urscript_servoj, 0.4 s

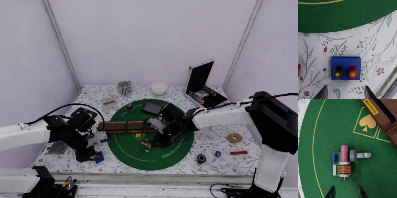R joints 53 106 64 -16 -20 -2, 216 -19 51, 3 58 -81, 87 -41 -27, 30. L joints -38 65 35 -47 6 23, 151 264 50, 11 -22 -97, -87 -49 1, 48. Camera -167 -1 655, 76 2 -65, 2 -100 0
servoj([0.9264, 1.8544, 1.1086, -0.2817, -0.3430, -0.0298]) # right
rq_move(174) # right
servoj([-0.6546, 1.1334, 0.6032, -0.8230, 0.1069, 0.3946]) # left
rq_move(127) # left

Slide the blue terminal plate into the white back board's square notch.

rq_move(175) # right
servoj([-0.6730, 1.1947, 0.5646, -0.7004, 0.1024, 0.3813]) # left
